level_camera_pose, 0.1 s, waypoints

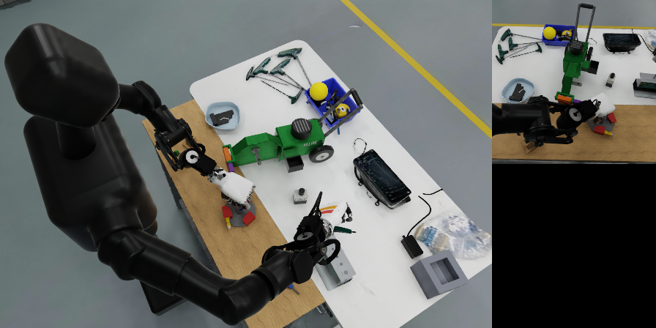R 259 1091 414, 15 99 -4, 23 0 97, 26, tips -40 128 184, -44 176 203, -47 126 145, -65 132 133, -87 137 128. L -23 1213 537, 3 96 -27, 91 -14 -39, 24, tips 36 108 196, 39 168 208, 41 119 149, 61 124 139, 84 127 136. Camera 1270, 0 86 50, 100 0 0
R565773354515599496523500597026t500500500i500500500m500500500r500500500l500500500 L494803384503596473591486461024t500500500i500500500m500500500r500500500l500500500

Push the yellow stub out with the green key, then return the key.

R565774353515599496523501597032i500499500 L494803384503596473591486461000
